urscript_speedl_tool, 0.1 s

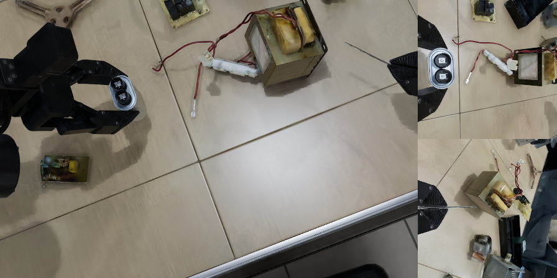R 138 792 274, -63 65 43, 56 0 83, 2. L -252 804 256, 54 82 19, 33 0 -94, 54. Camera 901, -15 96 23, 99 16 0

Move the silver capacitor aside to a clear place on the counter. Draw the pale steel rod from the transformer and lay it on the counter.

speedl(in_tool([0.000, 0.000, 0.000, 0.00, 0.00, 0.00]), a=5) # right
rq_move(255) # right
speedl(in_tool([0.000, 0.014, 0.002, 0.00, 0.00, 0.00]), a=5) # left
rq_move(222) # left
